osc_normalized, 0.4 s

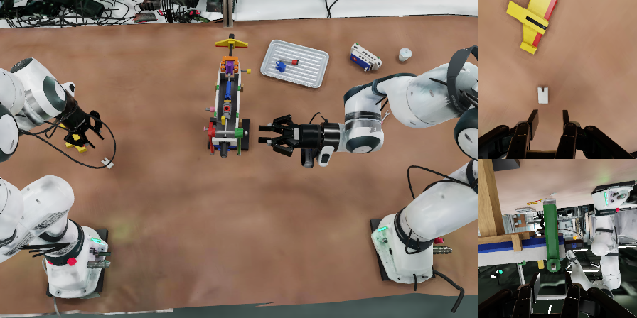R 269 -77 258, 9 100 1, -99 9 9, 39. L 349 484 106, -17 -26 -95, 78 -62 4, 38. Camera -271 20 1221, 43 -2 -90, -4 -100 0

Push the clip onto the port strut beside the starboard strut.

[0.000, 0.000, 0.000, 0.000, 0.000, 0.000, 0.11, -0.013, 0.001, -0.082, 0.012, 0.001, -0.002, 0.14]
